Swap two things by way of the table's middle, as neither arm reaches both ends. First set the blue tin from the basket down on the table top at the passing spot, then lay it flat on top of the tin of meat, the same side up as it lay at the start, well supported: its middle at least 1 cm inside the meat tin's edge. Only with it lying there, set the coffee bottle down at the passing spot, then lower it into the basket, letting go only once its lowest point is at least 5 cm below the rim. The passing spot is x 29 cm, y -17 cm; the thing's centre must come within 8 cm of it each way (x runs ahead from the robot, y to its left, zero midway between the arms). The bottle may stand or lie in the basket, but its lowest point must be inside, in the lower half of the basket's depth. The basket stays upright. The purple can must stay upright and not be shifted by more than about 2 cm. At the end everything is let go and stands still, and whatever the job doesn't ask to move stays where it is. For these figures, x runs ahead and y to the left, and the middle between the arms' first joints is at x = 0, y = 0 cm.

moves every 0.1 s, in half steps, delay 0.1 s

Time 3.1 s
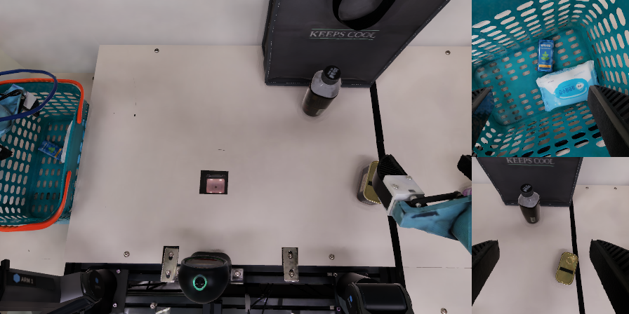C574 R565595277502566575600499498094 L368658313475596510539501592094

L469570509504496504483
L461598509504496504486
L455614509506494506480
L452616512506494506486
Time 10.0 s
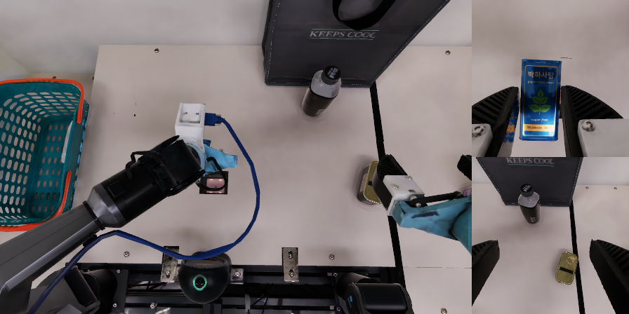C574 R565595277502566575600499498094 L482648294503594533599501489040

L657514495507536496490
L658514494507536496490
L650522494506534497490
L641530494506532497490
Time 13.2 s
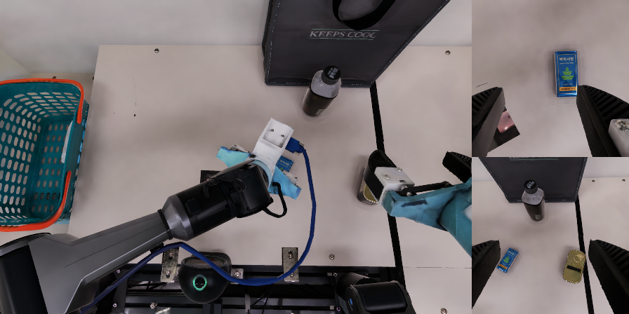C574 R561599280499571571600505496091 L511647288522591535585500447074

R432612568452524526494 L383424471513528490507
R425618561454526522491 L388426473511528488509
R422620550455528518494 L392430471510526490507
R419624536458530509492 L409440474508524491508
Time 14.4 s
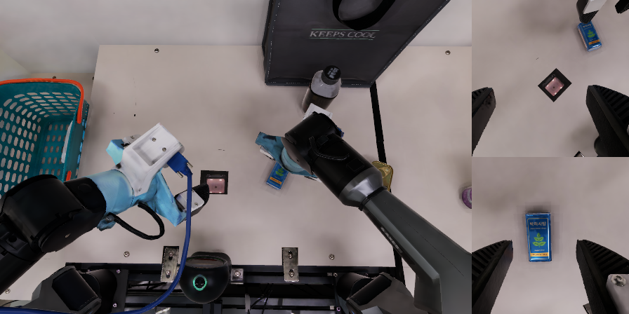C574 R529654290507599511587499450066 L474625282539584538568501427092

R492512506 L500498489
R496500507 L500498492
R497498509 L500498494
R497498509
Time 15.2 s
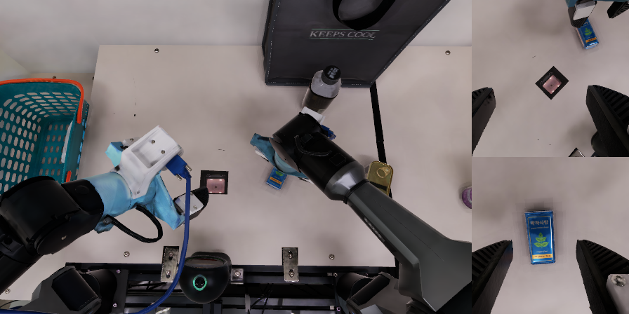C574 R527657291509599509585497448066 L474625281540584537568500427092

hold
hold
R496516499500498500495
R491530497500494500495
R490548496500494500494
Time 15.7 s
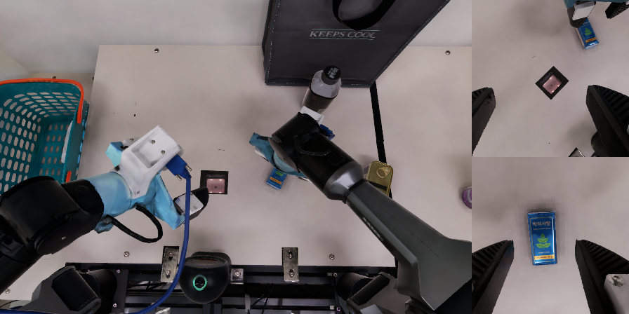C574 R526657291509599510586498448063 L474625281540584537568500427092

R493560493497494500500
R498560493
R501554493
R504544493
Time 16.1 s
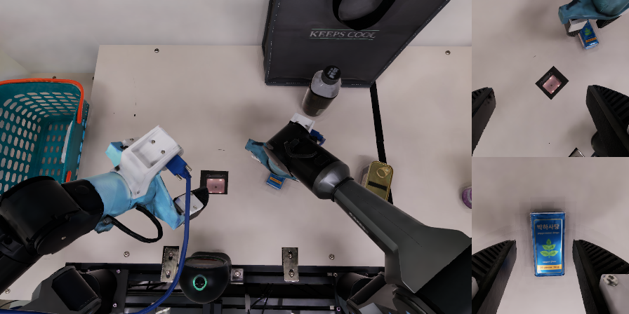C574 R525666291508599510587498451058 L474625281540584537568500427092

R504536493
R504522493499500499490
R505514491499500499490
R505508491499500499494
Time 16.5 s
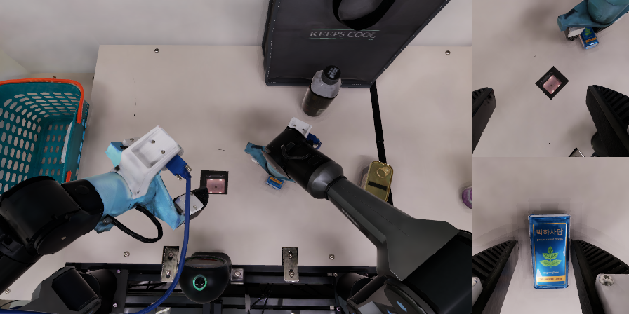C574 R524670291508599511587498451051 L474625281540584537568500427092

R505506491
R505506491
R505506491
R506504494499500499460
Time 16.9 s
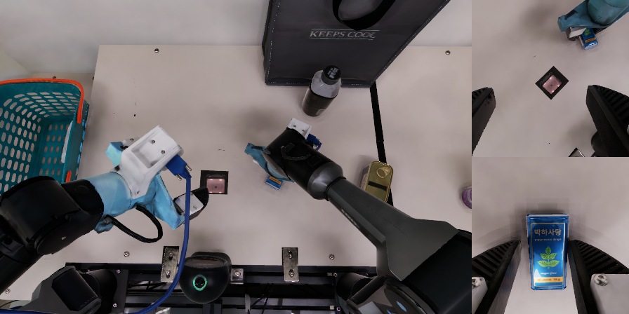C574 R525671291508599510587498451048 L474625281540584537568500427092

R504502496499500499460
R503500497499500499462
R503500497500500500462
R503500497500500500462
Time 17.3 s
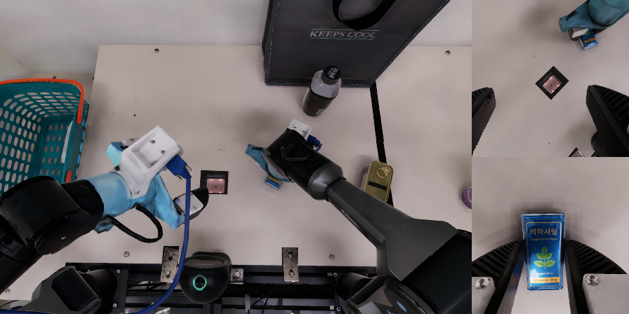C574 R525671291508599510587498451039 L474625281540584537568500427092

hold
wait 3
R501480499
R501458499504500501490
R506418503510500504490
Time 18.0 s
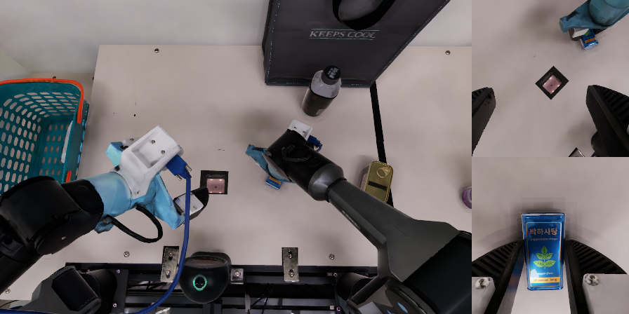C574 R525671290508599510587498451039 L474625281540584537568500427092

R510382504514498508490
R542372502520494508490
R572374497524492507490
R602404484521492504490
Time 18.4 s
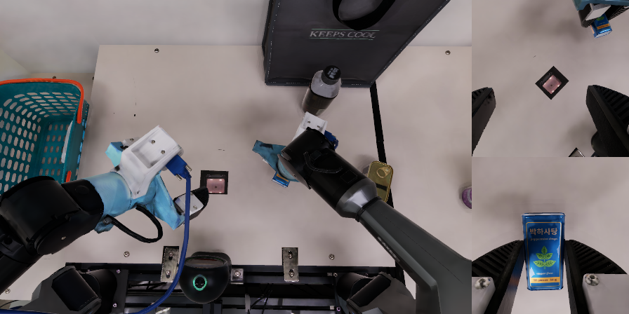C574 R529654290504598519588505453039 L474625281540584537568500427092

R620432468518490498490
R612458461513490495490
R597472460510490496490
R571482466507492496490
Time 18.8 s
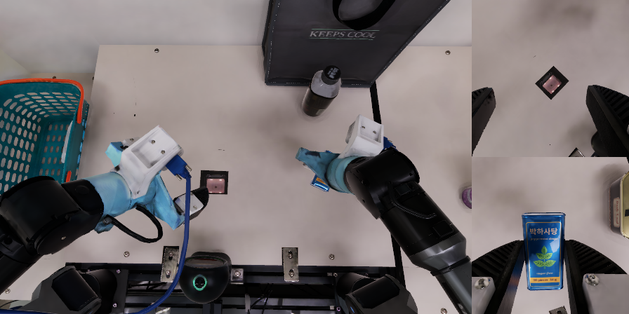C574 R548644284504596527590508457039 L474625281540584537568500427092

R553486471507492498490
R529488484504496501490
R511490494
R499490501
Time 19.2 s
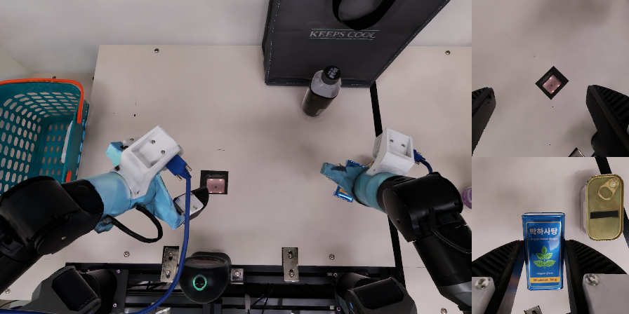C574 R557643280505595530592507460039 L474625281540584537568500427092

R497490503
R497488503
R497490503
R497490503
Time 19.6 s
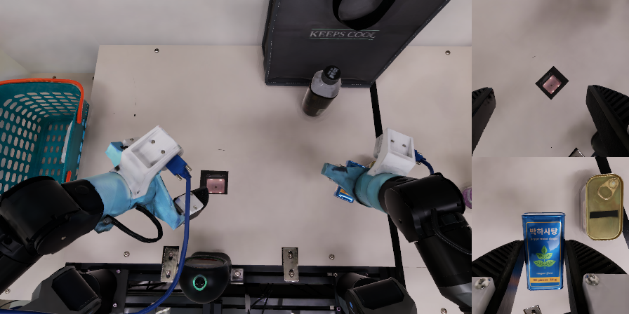C574 R557643279505595530592508461039 L474625281540584537568500427092

R497490503
R499492504
R499494504
R499496504
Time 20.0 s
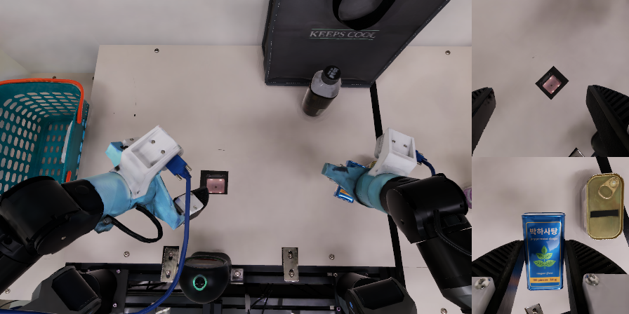C574 R557643279504595530591509461039 L474625281540584537568500427092

R500498503
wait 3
R513502501499500499490
R527506504496498499490
R552512506490496496490
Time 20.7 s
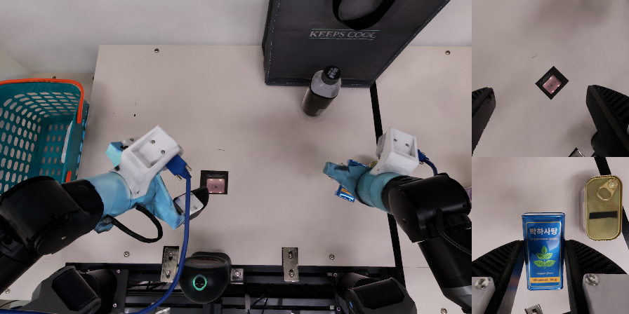C574 R558642280504595530591509460039 L474625281540584537568500427092

R572518508486494495490
R588528509481494493490
R596534509479492493490
R579548507477492498490
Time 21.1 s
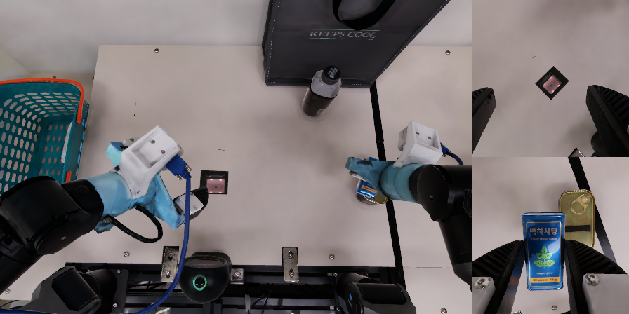C574 R570644281506597524592504461039 L474625281540584537568500427092

R560558504477494500490
R531560502482496502490
R514554505487498502490
R504546504493498502490
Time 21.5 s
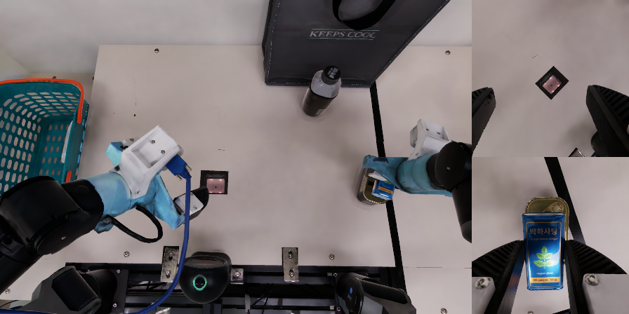C574 R580652282506599513593499463039 L474625281540584537568500427092

R500542500
R498532496
R498524496
R498518496496500502524
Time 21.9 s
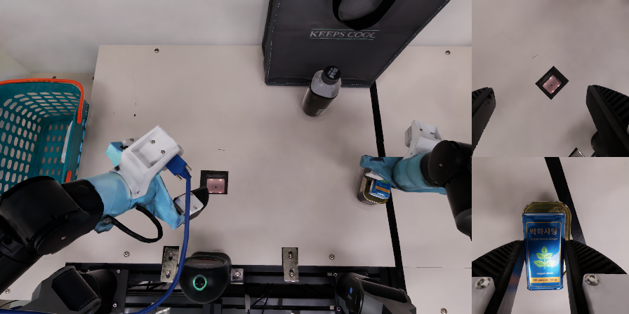C574 R580656282506599512593499464039 L474625281540584537568500427092

R498516496496500502524
R498516496496500502520
R498514496
R498512496
